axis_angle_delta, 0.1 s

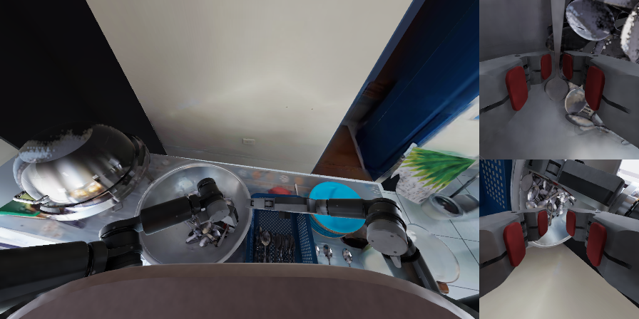R 363 -48 253, 31 73 -61, -19 68 71, 35. L 337 63 27, -1 -11 -99, 41 91 -10, 24. Base. Head 0 50. Camera 78 0 892, 63 0 -77, 0 -100 0

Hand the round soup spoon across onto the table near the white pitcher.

right position: 0.0 0.0 0.0; rotation: -0.13 0.61 -0.78 0.1; gripper: 3.3
left position: -0.1 0.0 0.0; rotation: 0.89 -0.26 -0.38 0.1; gripper: 2.4
